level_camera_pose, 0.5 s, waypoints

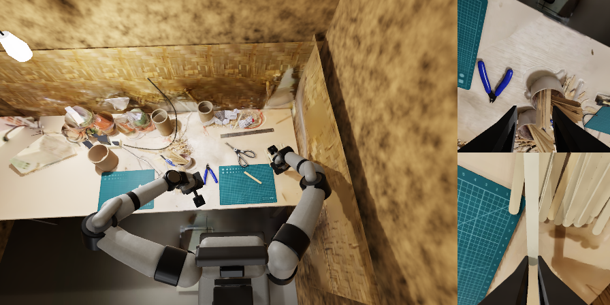R 251 1211 458, 2 100 8, 88 -6 46, 9. L -183 1074 320, -3 100 8, -90 1 -44, 34. Camera 1251, -2 91 42, 100 2 0
R563803364502600508588494546009 L454769330497600508410501456034

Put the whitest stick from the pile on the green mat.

R549803354493600505558500581006 L454769330496600508410501456034
